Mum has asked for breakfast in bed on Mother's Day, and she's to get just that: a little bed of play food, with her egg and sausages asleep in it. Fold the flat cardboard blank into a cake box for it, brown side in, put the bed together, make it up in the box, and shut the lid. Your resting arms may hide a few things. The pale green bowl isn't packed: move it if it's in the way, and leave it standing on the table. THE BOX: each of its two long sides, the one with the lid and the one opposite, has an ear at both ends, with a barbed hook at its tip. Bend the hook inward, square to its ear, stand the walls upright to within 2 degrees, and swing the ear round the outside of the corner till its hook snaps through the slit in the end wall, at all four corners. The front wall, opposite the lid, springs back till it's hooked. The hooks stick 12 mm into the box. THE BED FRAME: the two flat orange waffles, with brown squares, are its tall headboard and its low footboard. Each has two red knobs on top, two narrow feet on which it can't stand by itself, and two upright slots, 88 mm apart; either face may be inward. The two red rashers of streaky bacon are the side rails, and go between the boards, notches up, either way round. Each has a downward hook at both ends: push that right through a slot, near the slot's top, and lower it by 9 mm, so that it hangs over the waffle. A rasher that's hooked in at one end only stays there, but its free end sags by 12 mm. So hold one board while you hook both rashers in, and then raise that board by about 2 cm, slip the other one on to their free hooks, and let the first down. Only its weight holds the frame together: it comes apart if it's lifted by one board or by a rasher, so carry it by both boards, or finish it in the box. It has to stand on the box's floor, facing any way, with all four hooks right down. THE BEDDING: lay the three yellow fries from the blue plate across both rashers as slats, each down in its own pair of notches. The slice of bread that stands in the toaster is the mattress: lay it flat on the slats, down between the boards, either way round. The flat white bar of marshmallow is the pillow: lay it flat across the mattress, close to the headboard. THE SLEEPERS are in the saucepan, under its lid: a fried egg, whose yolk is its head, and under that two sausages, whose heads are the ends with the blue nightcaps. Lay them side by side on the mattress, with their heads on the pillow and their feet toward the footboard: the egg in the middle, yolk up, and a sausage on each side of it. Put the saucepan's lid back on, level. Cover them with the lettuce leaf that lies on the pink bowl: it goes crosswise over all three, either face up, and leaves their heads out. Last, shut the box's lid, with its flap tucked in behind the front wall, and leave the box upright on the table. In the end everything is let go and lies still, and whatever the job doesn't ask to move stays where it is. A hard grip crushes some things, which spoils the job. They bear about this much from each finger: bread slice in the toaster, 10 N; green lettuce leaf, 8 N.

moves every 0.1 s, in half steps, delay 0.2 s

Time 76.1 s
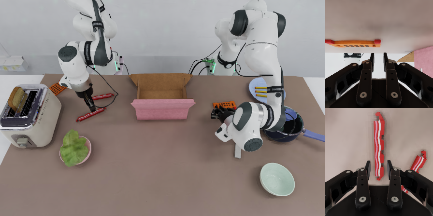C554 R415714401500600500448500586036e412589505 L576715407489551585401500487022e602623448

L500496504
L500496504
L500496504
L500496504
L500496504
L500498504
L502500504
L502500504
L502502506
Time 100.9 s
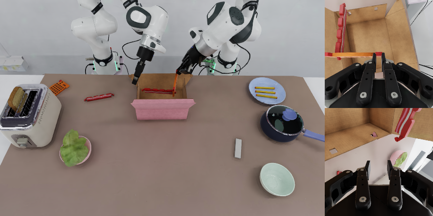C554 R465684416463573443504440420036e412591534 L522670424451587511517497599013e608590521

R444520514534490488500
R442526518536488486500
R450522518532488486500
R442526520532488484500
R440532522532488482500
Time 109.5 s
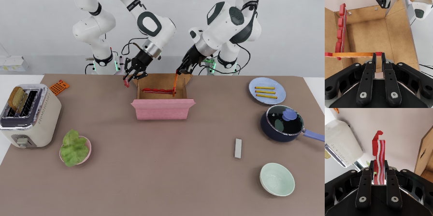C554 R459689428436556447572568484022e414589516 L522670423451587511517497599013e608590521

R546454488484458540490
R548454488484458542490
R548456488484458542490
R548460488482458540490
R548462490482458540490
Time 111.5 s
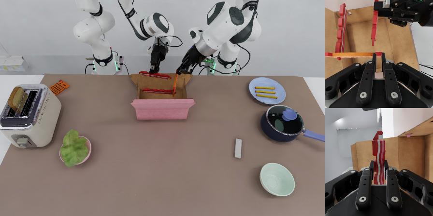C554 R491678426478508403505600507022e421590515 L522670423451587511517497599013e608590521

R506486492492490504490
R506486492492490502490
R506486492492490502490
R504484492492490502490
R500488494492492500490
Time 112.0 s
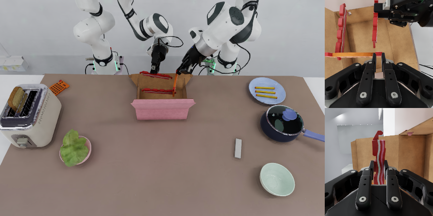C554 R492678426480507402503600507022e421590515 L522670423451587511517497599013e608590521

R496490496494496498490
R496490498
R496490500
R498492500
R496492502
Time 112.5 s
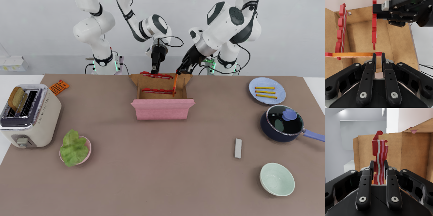C554 R492677425483504402501600504022e421590515 L522670423451587511517497599013e608590521

R496492502
R496494502
R498496502
hold
hold
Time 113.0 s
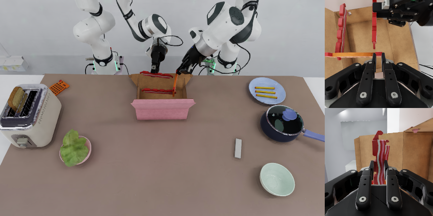C554 R492676425483503401503600503022e421590516 L522670423451587511517497599013e608590521

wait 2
R506500498
R512498498502498500490
R516496496
R516496496
R514494496
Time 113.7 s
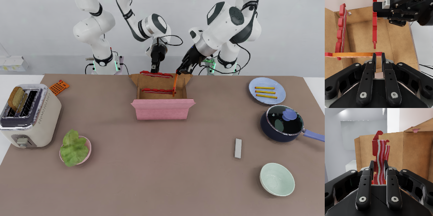C554 R492676426484504401503600504022e420590516 L522670423451587511517497599013e608590521

R512494494
R512494494
R512494494
R510496496
R508498496
R506500496
R504502498
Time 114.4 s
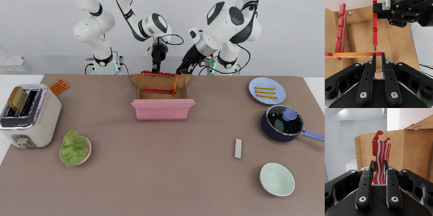C554 R493675425485504401504600503022e420590516 L522670423451587511517497599013e608590521

R502504498
R502504500
R502506500
R502506500
R500506500
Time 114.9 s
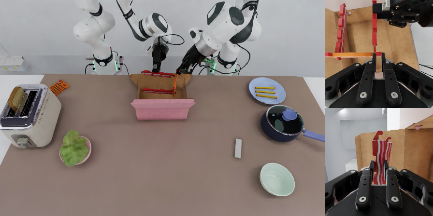C554 R494675425485504401503600504022e420590516 L522670423451587511517497599013e608590521

R500506500
R500506500
R500506500
R500504500
hold
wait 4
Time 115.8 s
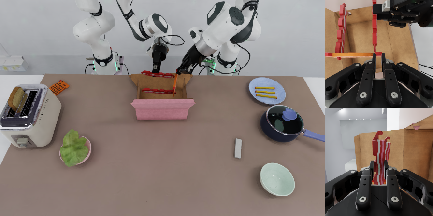C554 R494676425485504401503600504022e421590516 L522670423451587511517497599013e608590521

R508498498
R514498498
R518500496
R520500496
R522500496
R522498496
R516496496
R510496498
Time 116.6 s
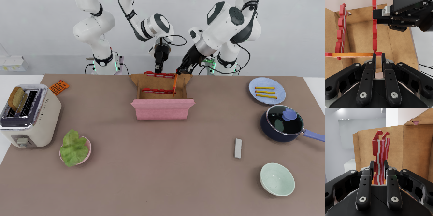C554 R497676425485506401504600505022e422590514 L522670423451587511517497599013e608590521

R504494498
R500494500
R500492500
R500498502
R500504502
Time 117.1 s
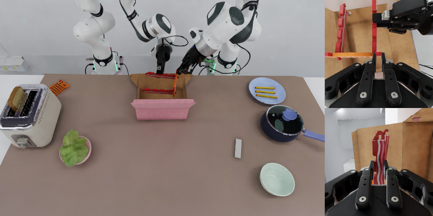C554 R499676424485506401504600505022e424590513 L522670423451587511517497599013e608590521

R500512500
R500516500
R500514500
R500508500
R500504500
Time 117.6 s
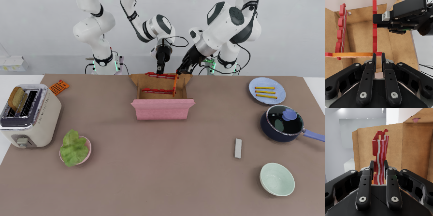C554 R499678424485505401502600504022e425591512 L522670423451587511517497599013e608590521

R500504500
hold
hold
hold
hold
hold
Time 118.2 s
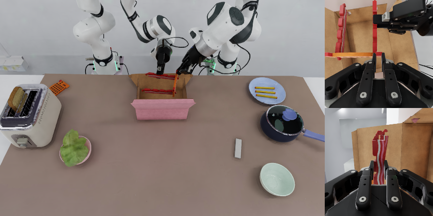C554 R499678424484504401502600504022e426591511 L522670423451587511517497599013e608590521

hold
hold
hold
R500500500500500498528
R500500500500500498528
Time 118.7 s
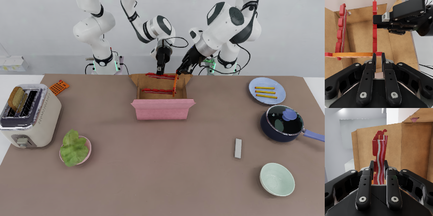C554 R499678424484504401503600504022e426591511 L522670423451587511517497599013e608590521

R500500500500500500528
R500500500500500500520
R500498500500500500508
hold
hold
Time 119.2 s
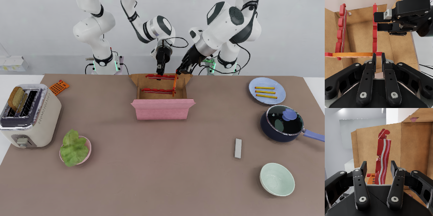C554 R499678424484504401504600504050e426591511 L522670423451587511517497599013e608590521

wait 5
R504498528
R508498556
R496490552510502488500
R480488540520506476500
R464476520528508464500
R456464508532506458500
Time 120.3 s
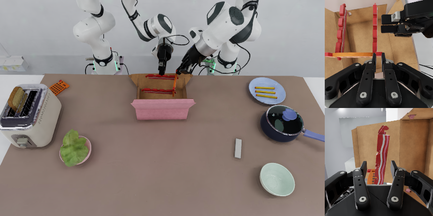C554 R501679429485507401507600506050e424591514 L522670423451587511517497599013e608590521

R448456504534506454500
R440458504534506454500
R436462508534504456500 L498502508500488506490
R438466510534504456500 L494502516498476512490
R438468506534506456500 L492500520494466518490
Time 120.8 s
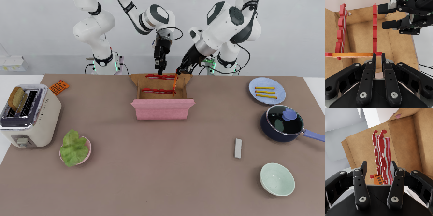C554 R498674428486528405531592523050e412589522 L522670423451587511517497599013e608590522

R438470504536508458500 L492498528490462520490
R438472502536512458500 L496494530490470514490
R442472500536512458500 L502492526492480508490
R446474502536514456500 L504490516494488504490
R448476502536512456500 L500490506496492504490
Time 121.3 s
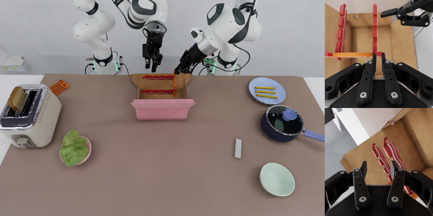C554 R488669424489549414555575536050e397591531 L520672426443582502502499600013e610591528

R450476504534512456500 L496492502498494504490
R452474504534512456500 L496494500498494502490
R452474504534516456500 L496494502
R452474502534520456500 L498494504
R452470498532522458500 L498496504
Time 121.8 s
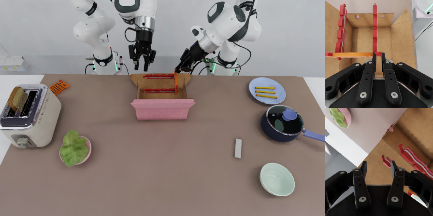C554 R476664418492569428578549539050e388594534 L521671426442581499498500600013e611592531

R454468494532522460500 L500498504
R452468494532524460500
R452468494532524460500
R446470494530526462500
R442472496530528464500
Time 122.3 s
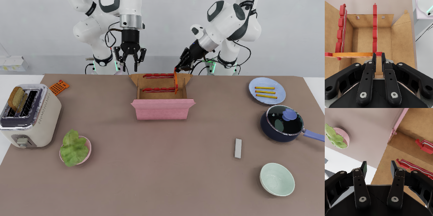C554 R465660412497581442593524528050e382595534 L520670427441581498497501600013e612592533

R438472498528532464471
R436472496528534466471
R434472494526536464472
R432474494524538464487
R458480502518568452500
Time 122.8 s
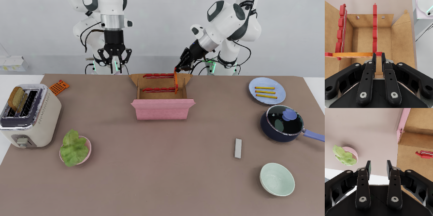C554 R451656407499590456600505508021e380596533 L520670427441581498497501600013e612592533

R484486510514598442500
R504490518512620436500
R514492518510630436500
R516496514508634436500
R516500510508636436500
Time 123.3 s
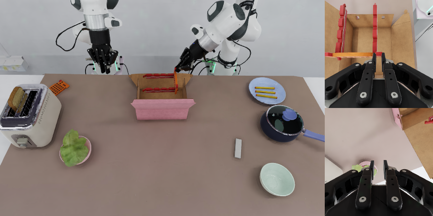C554 R443654405503592461587479456021e382596535 L520670427441581498497501600013e612592533

R516504506508638434500
R516506502508638434500
R514504502506638434500
R514504500506638434500
R516502502504638434500
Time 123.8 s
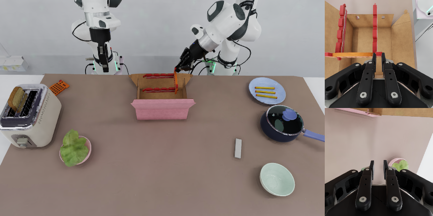C554 R443654407502593462497462407021e392595541 L520670427441581498497501600013e612592533

R516500502504638434500
R516500500504638434500
R514498500504638434500
R514496500502640434500
R512494500502640434500
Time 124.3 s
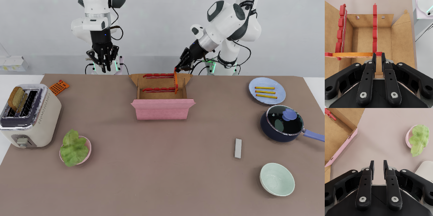C554 R443655407501593464414482452021e402595544 L520670427441581498497501600013e612592533

R514492500502640434500
R512488500502638434500
R512484502500640436500
R510478504500640436500e566522532
R480474502502606450500
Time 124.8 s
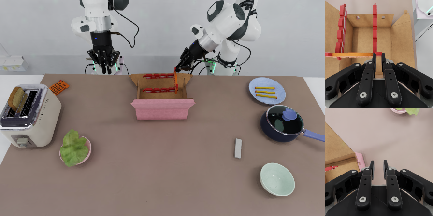C554 R444657407502594465411518542021e412595546 L520670427441581498497501600013e612592533

R448470502502572464500
R424468502504548472500
R444470506502530478500
R444472508502526478500
R444474508502526476500
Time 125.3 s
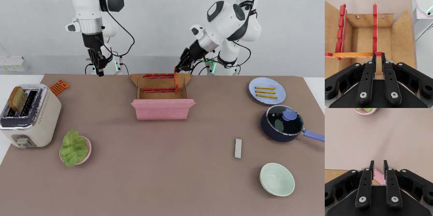C554 R435657404502594467445529579021e419596545 L520671427441581498497500600013e612592532

R432474506504530474500
R450474504502522478500
R448478506500522478500
R446482508498524476500
R436488510498526474500
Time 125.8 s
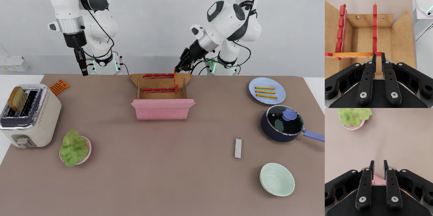C554 R420656405504595470461529587021e419596544 L520671427441581498497501600013e612592532

R450490510498522478500
R448496514498522476500
R446500516496522476500
R434504518496526472500
R450502516494520476500
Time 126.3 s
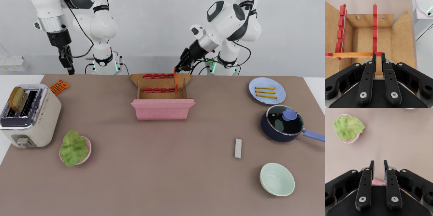C554 R405656406508595471478530593021e419595544 L520670427441581498497501600013e612592532

R450506520494520476500
R448508522492520474500
R438512526490522472500
R452506522490518476500
R452508522488516474500
